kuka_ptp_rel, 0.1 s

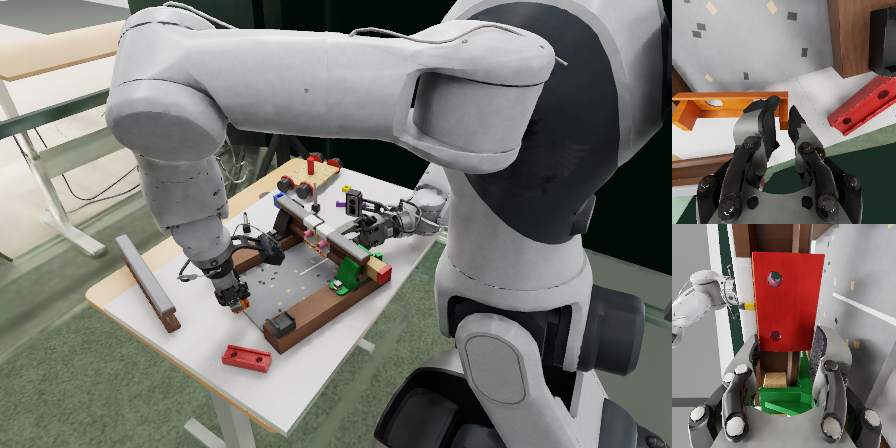R joints -48 -53 -15 -82 32 -43 -20, 298 24 81, 52 85 -3, 1 -4 -100, 53. L joints -15 -51 59 -87 70 -31 7, 373 278 60, -4 -18 -98, -85 52 -6, 8. Camera -114 660 698, 44 -67 -60, -83 -55 0

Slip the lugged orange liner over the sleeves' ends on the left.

R: GRIP(12.5)
L: PTP_REL {A1 0.86, A2 0.31, A3 -0.63, A4 1.26, A5 -0.13, A6 0.08, A7 4.25}
L: GRIP(0.0)
